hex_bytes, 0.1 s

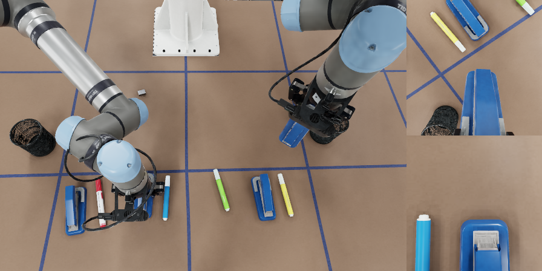R -140 789 168, 0 100 0, -100 0 -1, 55. L 288 545 323, 14 97 19, -83 1 56, 56. Camera 807, 4 91 42, 100 -5 0

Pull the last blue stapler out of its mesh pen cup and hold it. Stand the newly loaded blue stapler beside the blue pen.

800800800800800800D278518FC87D8099017D6D15
